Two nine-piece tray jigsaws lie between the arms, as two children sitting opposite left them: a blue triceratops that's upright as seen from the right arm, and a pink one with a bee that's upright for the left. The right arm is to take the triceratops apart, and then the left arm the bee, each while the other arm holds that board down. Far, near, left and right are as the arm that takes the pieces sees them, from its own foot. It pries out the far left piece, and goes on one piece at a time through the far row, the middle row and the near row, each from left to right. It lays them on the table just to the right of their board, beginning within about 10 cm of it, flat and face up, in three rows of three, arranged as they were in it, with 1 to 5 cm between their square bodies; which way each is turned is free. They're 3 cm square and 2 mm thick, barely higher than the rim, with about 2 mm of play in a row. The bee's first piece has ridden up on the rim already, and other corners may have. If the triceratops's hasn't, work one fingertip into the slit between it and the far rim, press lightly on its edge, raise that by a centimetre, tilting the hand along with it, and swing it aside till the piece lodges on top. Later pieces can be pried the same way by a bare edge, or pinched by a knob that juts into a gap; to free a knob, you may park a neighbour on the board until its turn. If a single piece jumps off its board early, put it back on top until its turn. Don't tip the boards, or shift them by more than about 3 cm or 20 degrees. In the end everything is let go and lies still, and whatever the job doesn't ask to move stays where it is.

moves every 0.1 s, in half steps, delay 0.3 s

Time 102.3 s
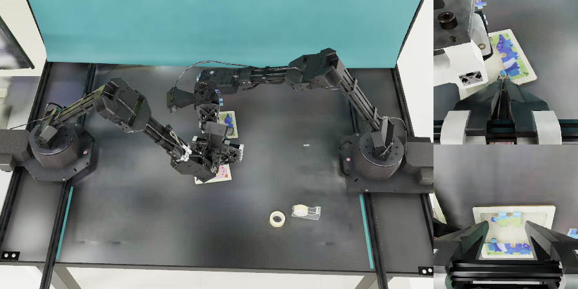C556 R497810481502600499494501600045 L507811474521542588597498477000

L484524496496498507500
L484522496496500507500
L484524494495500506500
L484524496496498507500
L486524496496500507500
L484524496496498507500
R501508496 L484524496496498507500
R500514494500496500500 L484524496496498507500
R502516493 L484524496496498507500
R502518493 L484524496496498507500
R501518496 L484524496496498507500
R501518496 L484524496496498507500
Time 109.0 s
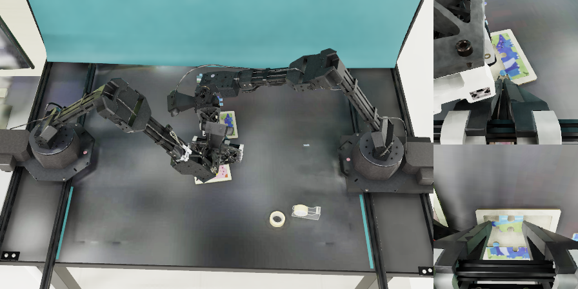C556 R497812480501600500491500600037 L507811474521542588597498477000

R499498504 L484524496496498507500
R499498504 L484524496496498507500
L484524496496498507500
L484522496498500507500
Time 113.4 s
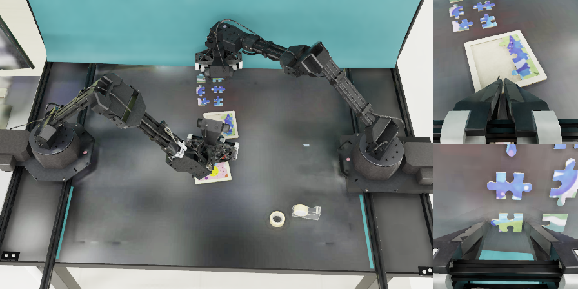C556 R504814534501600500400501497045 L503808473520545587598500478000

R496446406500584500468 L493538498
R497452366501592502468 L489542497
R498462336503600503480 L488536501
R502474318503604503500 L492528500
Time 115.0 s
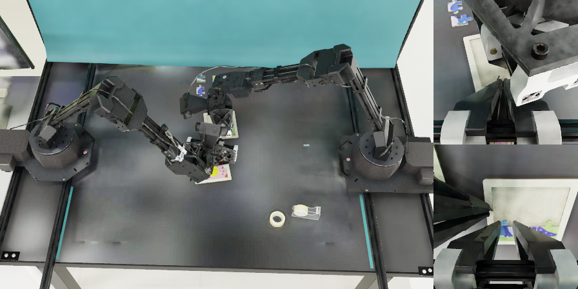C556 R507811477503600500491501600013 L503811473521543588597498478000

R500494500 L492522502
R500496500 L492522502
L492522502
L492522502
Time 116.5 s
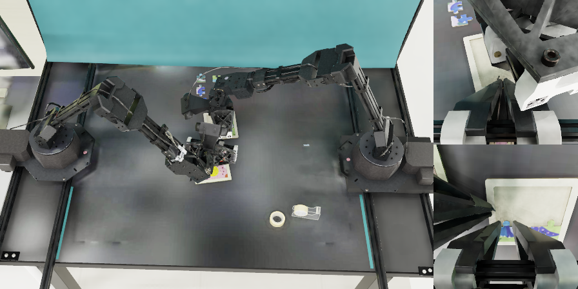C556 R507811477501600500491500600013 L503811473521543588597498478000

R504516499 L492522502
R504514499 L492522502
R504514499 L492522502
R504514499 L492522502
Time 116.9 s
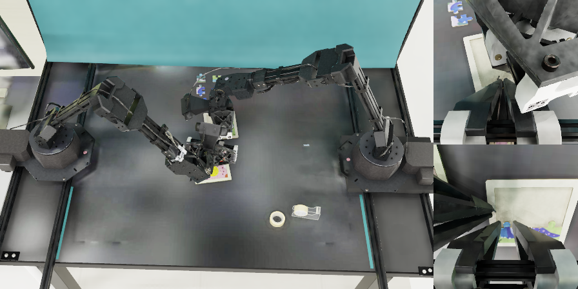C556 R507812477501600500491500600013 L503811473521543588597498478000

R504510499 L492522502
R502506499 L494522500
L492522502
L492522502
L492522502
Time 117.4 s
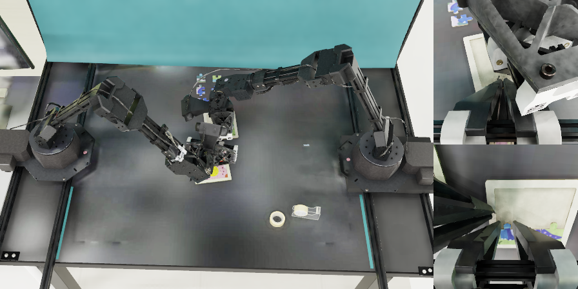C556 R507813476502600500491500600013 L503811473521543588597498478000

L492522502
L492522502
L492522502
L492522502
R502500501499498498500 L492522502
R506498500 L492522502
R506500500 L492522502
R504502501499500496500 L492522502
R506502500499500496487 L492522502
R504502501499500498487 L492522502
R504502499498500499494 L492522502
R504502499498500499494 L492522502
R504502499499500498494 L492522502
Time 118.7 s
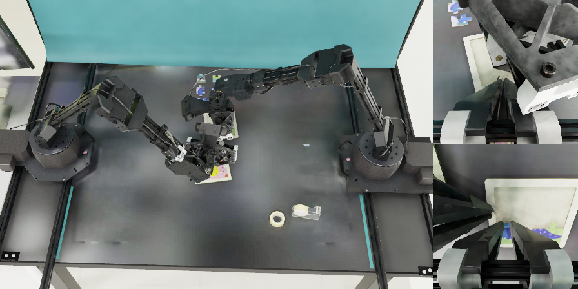C556 R507813477502600500491500600007 L503811473521543588597498478000

R502498499 L492522502
R501494502 L492522502
R500492500500500500494 L492522502
R498488501 L492522502
R496482501501500504494 L492522502
R494476502 L492522502
R494476502 L492524502
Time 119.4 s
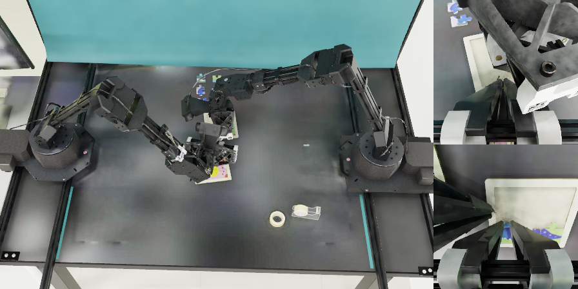C556 R508813476503600500491500600007 L503811473521543588597498478000

R494478502 L492522502
R492476502502500506494 L492522502
R494478502502500506494 L490522503
R493476504502500506494 L490522503
R494476502502500506494 L490522503
R494480502 L490522503
R494486502 L490522503
R496492501 L490522503
R496496501 L490522503
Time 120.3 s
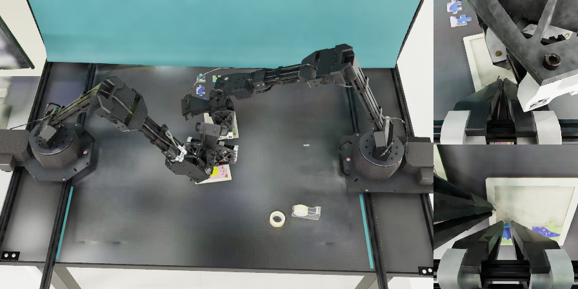C556 R508811476502600500491500600007 L503811473521543588597498477000

L490522503
L490522503
L490522503
L490522503
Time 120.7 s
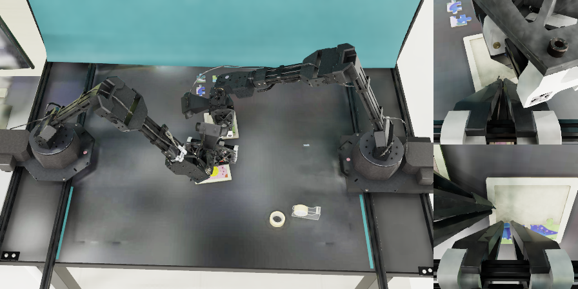C556 R507810477501600500491500600007 L503811473521543588597498477000

R506480534499502498494 L490522503
R511460568499504496494 L490522503
R516466627499508498494 L490522503
R523480672500512500494 L490522503497498505500
R524514662500512500494 L490522503
R524544633499512498494 L490522503
R516550568499506498494 L490522503
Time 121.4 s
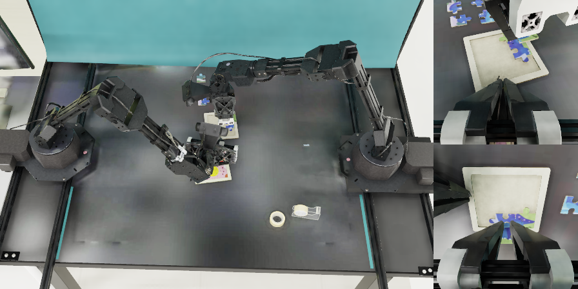C556 R508805488502600500491500600007 L503811473521543588597498477000

R507546525 L490522503
R503538503 L490522503
R506536498 L490522503
R506528498 L490522503
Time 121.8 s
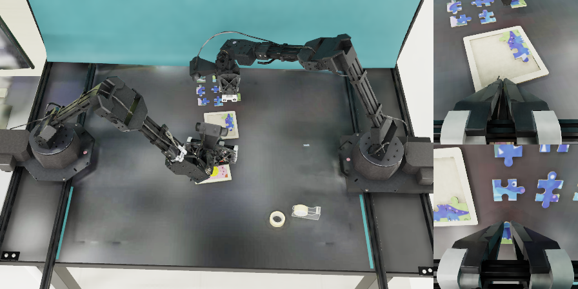C556 R512808509501600500498500600007 L503811473521543588597498477000

R508524498 L490522503
R506520498 L490522503
R506518498 L490522503
R506520498 L490522503
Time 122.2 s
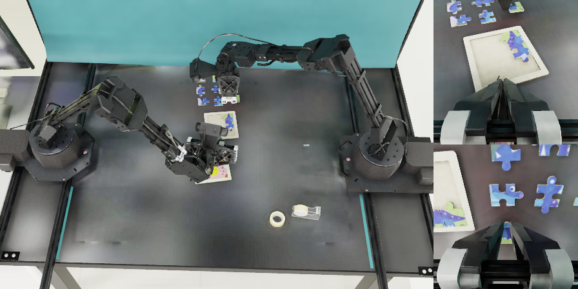C556 R512811509500600500497500600007 L503811473521543588597498477000

R506518498 L490522503
R504514499 L490522503
R504508501 L490522503
R502504501 L490522503
L490522503
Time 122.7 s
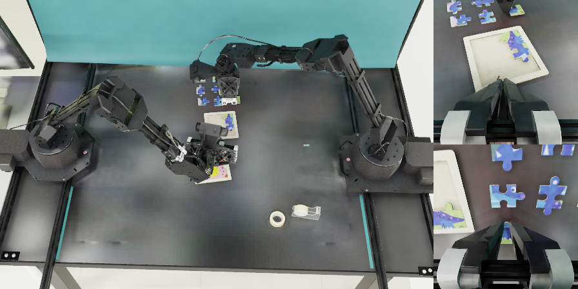C556 R512813509501600500497500600007 L503811473521543588597498477000

L490522503
L490522503
L490522503
R500500500500500500514 L490522503
R499500498498500501508 L490522503
R500500500500500500505 L490522503
L490522503
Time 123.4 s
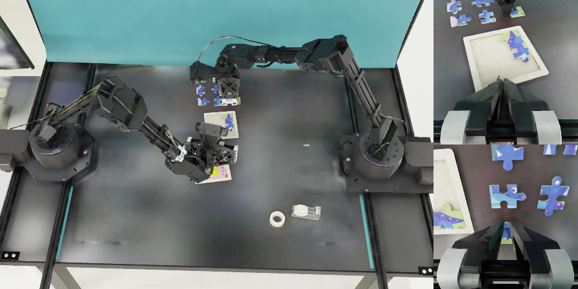C556 R512813509502600500497500600008 L503811473521543588597498477000

L490522503
L490522503
R497488503501500502500 L490522503
R493476504504500505500 L490522503
R492460494501530504500 L490522503
R493448481500560500500 L490522503
R492444457500584500500 L490522503
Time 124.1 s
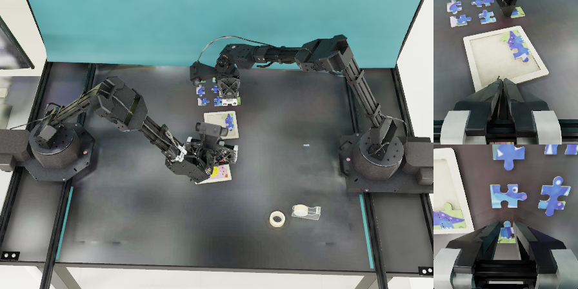C556 R513813509502600499497501600015 L503811473521543588597498477000

R487446435503592503500 L490522503
R488458414504598505500 L490522503
R493472404503602503500 L490522503
R496484406503600503500 L490522503
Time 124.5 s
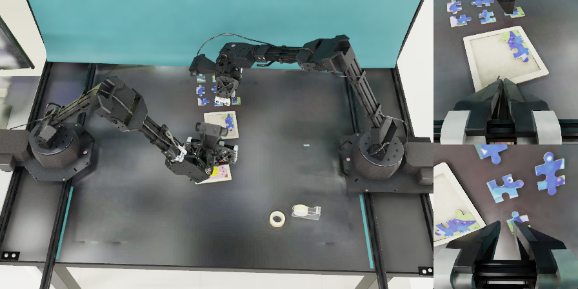C556 R513809504504600498537500593015 L503811473521543588597498477000

R497490411504598505500 L490522503
R500496434504590505500 L490522503
R499498452501582504500 L490522503
R502506472501550504500 L490522503
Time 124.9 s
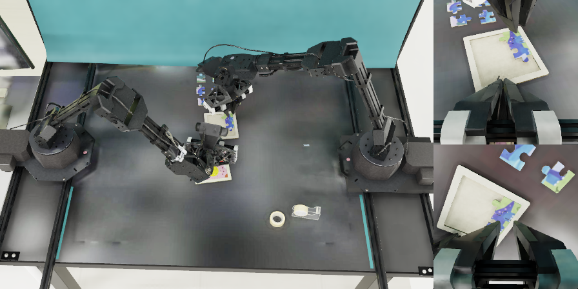C556 R512807489504600498586497551015 L503811473521543588597498477000

R505514480501520504500 L490522503
R503506489503504503500 L490522503497498505500
R498496492 L490522503
R497490497 L490522503
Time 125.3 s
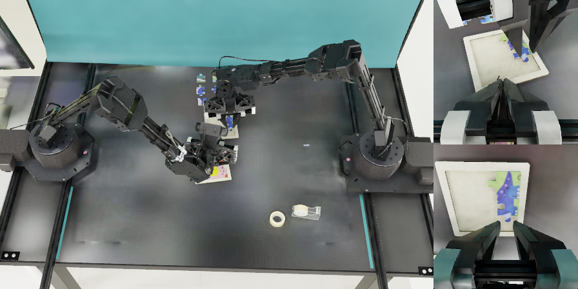C556 R513810481503600498599497510015 L503811473521543588597498477000

R498490501 L490522503
R498490501 L490522503
R498490501 L490522503
R500490500 L490522503
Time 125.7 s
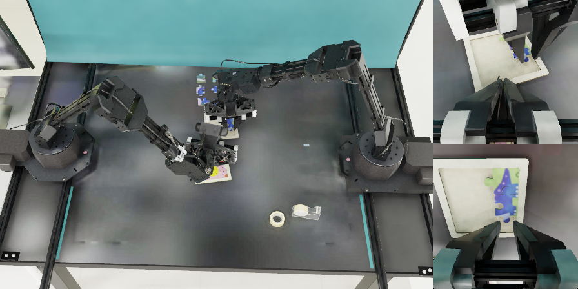C556 R513811480503600498600497509015 L503811473521543588597498477000

R498492499 L490522503
R499496498 L490522503
L490522503
L490522503
L490522503
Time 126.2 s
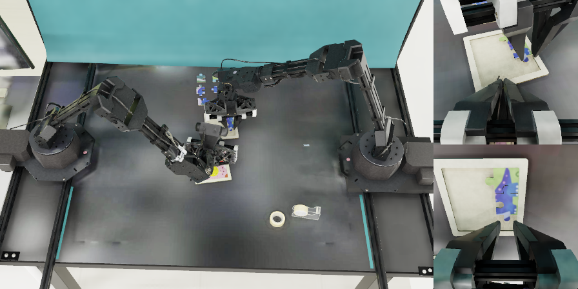C556 R513810480502600499600498509015 L503811473521543588597498477000

L490522503
L490522503
R500508500 L490522503
R500514500 L490522503
R501516498 L490522503
R503520497 L490522503
R503520497 L490522503
R504522499 L490522503
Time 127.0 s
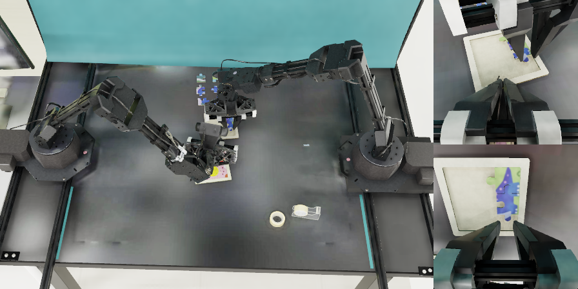C556 R513811480501600499600499509015 L503811473521543588597498477000

R504520499 L490522503
R504518499 L490522503
R504518499 L490522503
R506518498 L490522503
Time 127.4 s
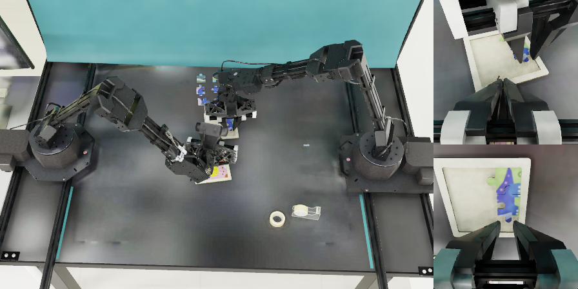C556 R512811479500600500600500509015 L503811473521543588597498477000

R506518498 L490522503
R506518498 L490522503
R504512499 L490522503
R502508499 L490522503
R500504500 L490522503
L490522503
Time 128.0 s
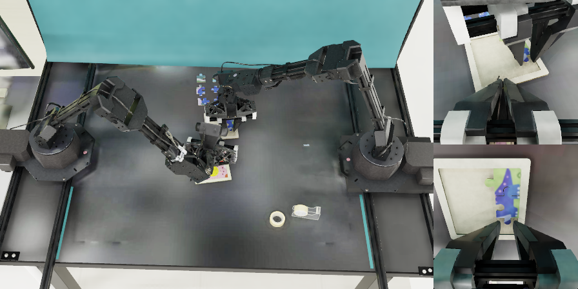C556 R513813479501600499600499509015 L503811473521543588597498477000

R502504499 L490522503
R502504499 L490522503
L490522503
R502504499 L490522503
L490522503
L490522503
R502504499 L490522503
L490522503
R501500502 L490522503
R498498507501500502500 L490522503
R498500507 L490522503
R500502506 L490522503
R499502504501500502486 L490522503
R499502504501500502486 L490522503
R504504505500500500495 L490522503
R504502505500500500495 L490522503
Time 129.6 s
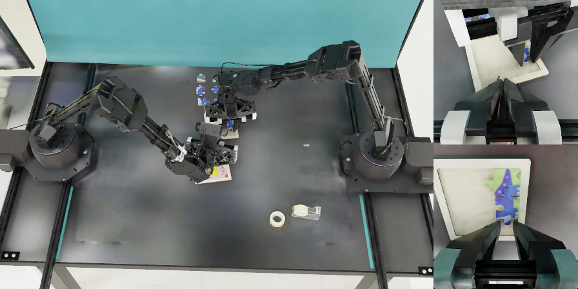C556 R512813479501600499600499509010 L503811473521543588597498477000

R504502505500500500495 L490522503
R502498506 L490522503
R499494504 L490522503
R499490504 L490522503
R499488504501500502495 L490522503
R495480506501500504495 L490522503
R493474506502500506495 L490522503
R495476506502500506495 L490522503497498505500
R493476506502500506495 L490522503
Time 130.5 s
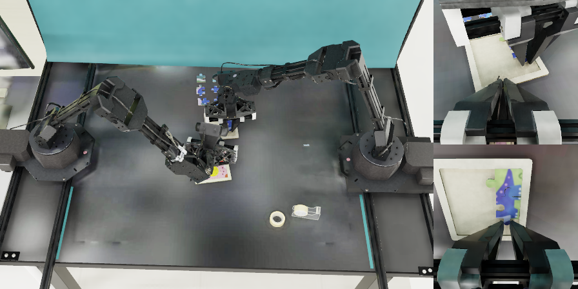C556 R512813479501600499600499509006 L503811473521543588597498477000

R493476506502500506495 L490522503
R493476506502500506495 L490522503497498505500
R493476506502500506495 L490522503
R493476506502500506495 L490522503
R495480506 L490522503
R497488503 L490522503
R498492501 L490522503
L490522503
L490522503
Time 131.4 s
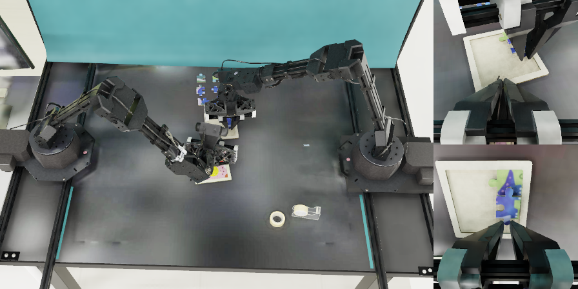C556 R512811480499600500600501509006 L503811473521543588597498477000

L490522503
L490522503
R503486518499470496495 L490522503
R506472534498438492495 L490522503
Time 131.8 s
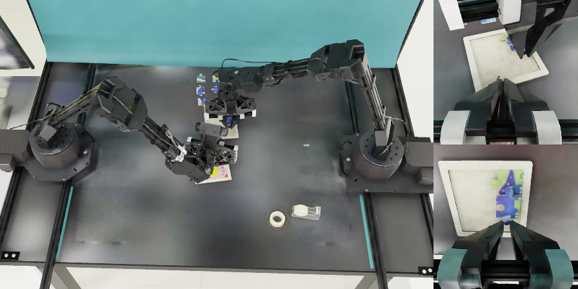C556 R512810480498600500600502509006 L503811473521543588597498477000

R513466575500416494495 L490522503497498505500
R517474603501406498495 L490522503
R525490628502400499495 L490522503
R530504641499396498495 L490522503
R531520637499396498495 L490522503
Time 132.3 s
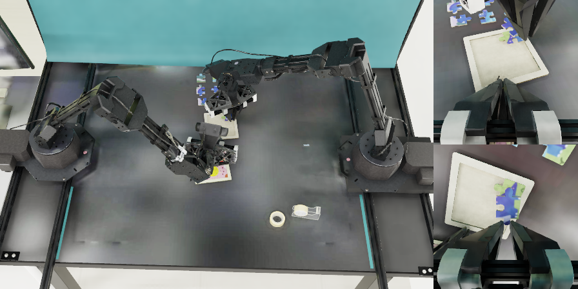C556 R514806487502600499587499550006 L503811473521543588597498477000

R528526627499400498495 L490522503
R519534594499408498495 L490522503
R513538567499416498495 L490522503497498505500
R507540531499448498495 L490522503
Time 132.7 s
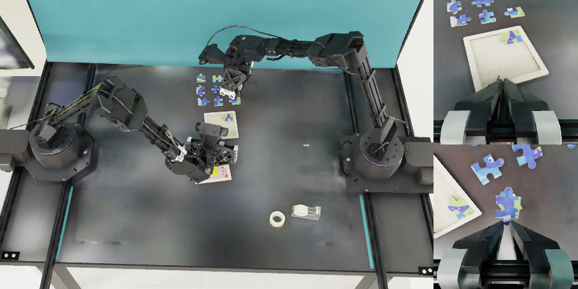C556 R519805511502600499536500593006 L503811473521543588597498477000

R505540509500480500495 L490522503
R500534500 L490522503497498505500
R501534498 L490522503
R503528495 L490522503
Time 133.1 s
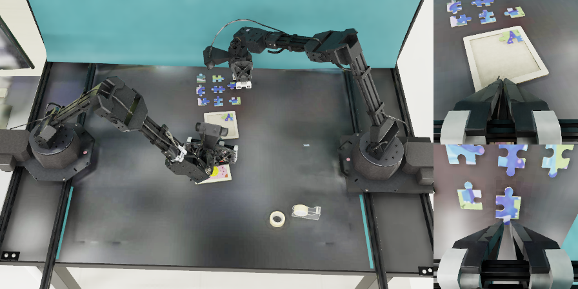C556 R523809522502600499492501600006 L503811473521543588597498477000

R503522497 L490522503
R503518497 L490522503497498505500
R503518495 L490522503
R503518497 L490522503
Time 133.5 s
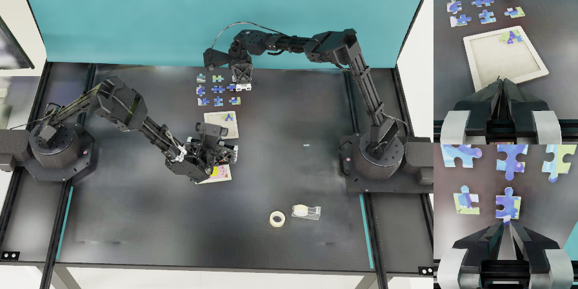C556 R522811522501600500491500600006 L503811473521543588597498477000

R501518498 L490522503
R501514498 L490522503
R499506498 L490522503
L490522503
L490522503
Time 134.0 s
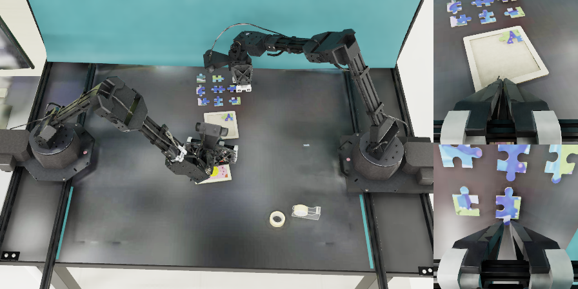C556 R523813522502600500491501600006 L503811473521543588597498477000

L490522503
L490522503
L490522503
R500500500500500500514 L490522503
R500500500500500500508 L490522503
R500500500500500500505 L490522503
L490522503
L490522503
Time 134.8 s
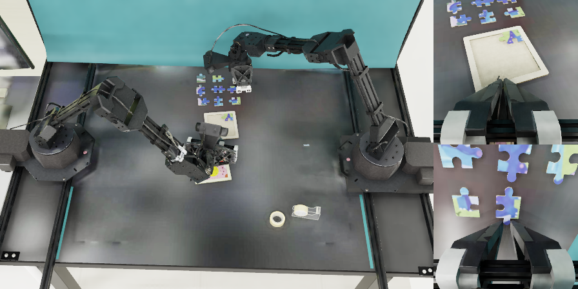C556 R523813521502600499491501600012 L503811473521543588597498477000

L490522503497498505500
R497486503501500504500 L490522503
R493474504504500505500 L490522503497498505500
R476456476502500501500 L490522503
R459438443499500498500 L490522503497498505500
R426440394 L490522503
R402452356503494503500 L490522503
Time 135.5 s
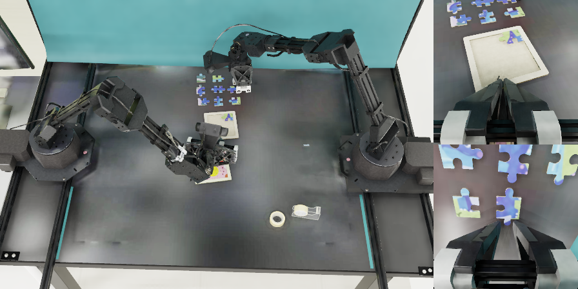C556 R523813521502600499492501600014 L503811473521543588597498477000

R408476362504494505500 L490522503
R424490387504494505500 L490522503497498505500
R459500437504498505500 L490522503
R486510473 L490522503497498505500
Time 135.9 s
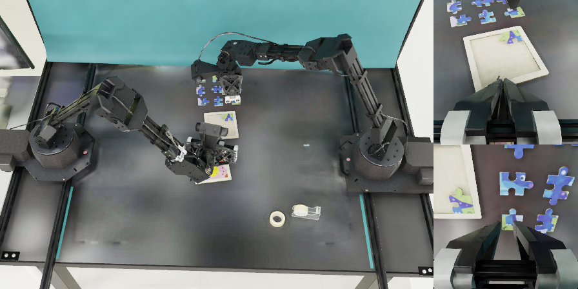C556 R513809503505600498492503600014 L503811473521543588597498477000

R500512494 L490522503
R503506497 L490522503497498505500
L490522503
L490522503
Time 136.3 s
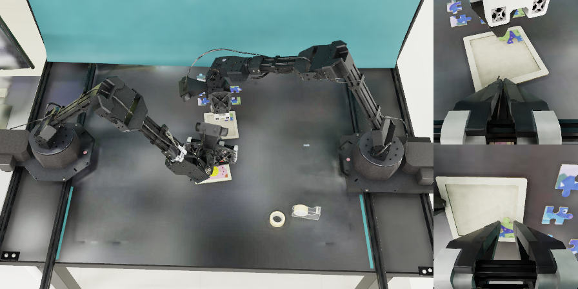C556 R506810491502600499490501599014 L503811473521543588597498477000

L490522503497498505500
L490522503
L490522503
L490522503
L490522503
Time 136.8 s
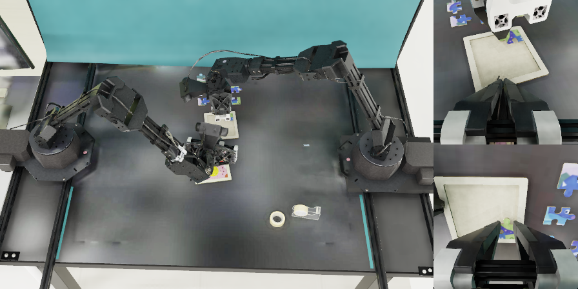C556 R506810491502600499490501600014 L503811473521543588597498477000

R498496501 L490522503
R498496501 L490522503497498505500
R498496501 L490522503
R498496501 L490522503497498505500
R498502499500496500500 L490522503
R495506497500492500500 L490522503
R495510497500494500500 L490522503497498505500
R497514497 L490522503
R497516497 L490522503
R498520494 L490522503497498505500
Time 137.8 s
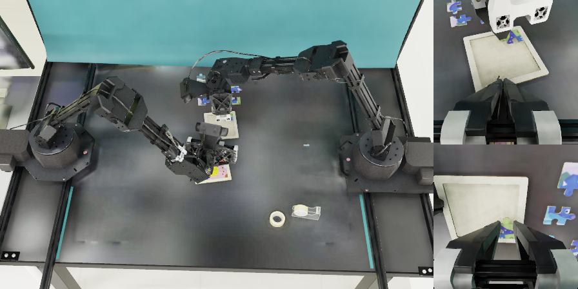C556 R506811492503600499489501599014 L503811473521543588597498477000

R502520493 L490522503
R502518493 L490522503
R505516494 L490522503
R503514495 L490522503
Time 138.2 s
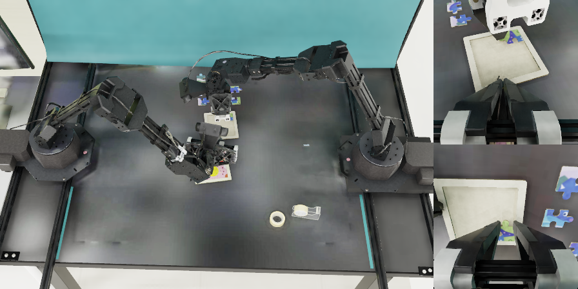C556 R505811492501600500489500599014 L503811473521543588597498477000

R503514495 L490522503
R503514495 L490522503497498505500
R501510498 L490522503
R501508498 L490522503497498505500
L490522503497498505500
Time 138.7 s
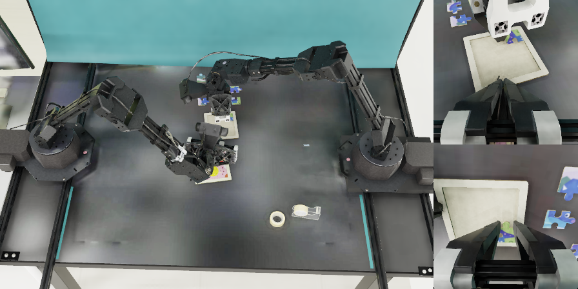C556 R505812491501600500489500599014 L503811473521543588597498477000

L490522503
L490522503497498505500
L490522503
L490522503
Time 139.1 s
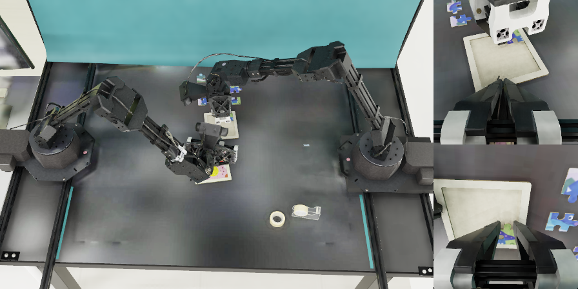C556 R506813491502600500488501599014 L503811473521543588597498477000

R501498502 L490522503497498505500
R503496503 L490522503
R503498503 L490522503
R503498503 L490522503
R503498503500502500486 L490522503
R503498503500502500486 L490522503497498505500
R503498503500500500495 L490522503
R503498503500500500495 L490522503497498505500
R502498501500500500495 L490522503497498505500
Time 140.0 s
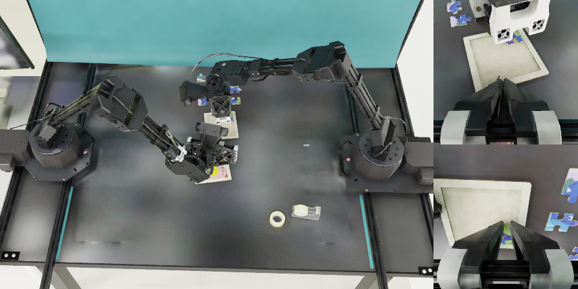C556 R506813491503600500487501599006 L503811473521543588597498477000

R501494502 L490522503497498505500
R499490502501500502495 L490522503497498505500
R499488502 L490522503
R497484503501500504495 L490522503497498505500
R495478504 L490522503
R493472504502500506495 L490522503497498505500
R493472504502500506495 L490522503
R493476504 L490522503497498505500
R493482504 L490522503
R495484506 L490522503497498505500
R495484506 L490522503
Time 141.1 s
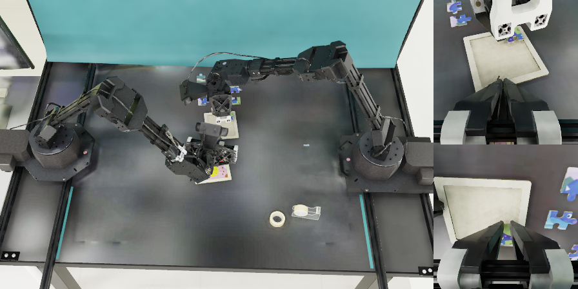C556 R506812491502600500487501599006 L503811473521543588597498477000

R495484506 L490522503
R495486506 L490522503497498505500
R497492505 L490522503497498505500
R497494503 L490522503497498505500
R496496501 L490522503497498505500
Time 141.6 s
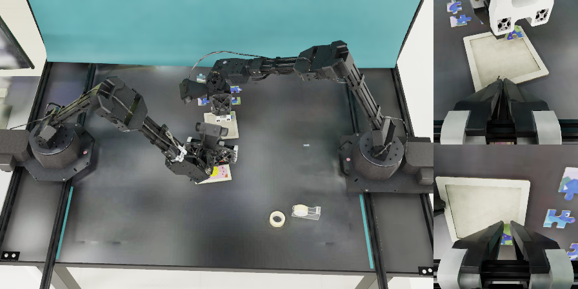C556 R505810491501600500487500599006 L503811473521543588597498477000

R496496501 L490522503
R496496501 L490522503497498505500
L490522503497498505500
L490522503497498505500
L490522503
L490522503497498505500
L490522503497498505500
R506486515499472498495 L490522503497498505500
R510470528498442494495 L490522503
R520468563499420496495 L490522503
R529476587499410498495 L490522503
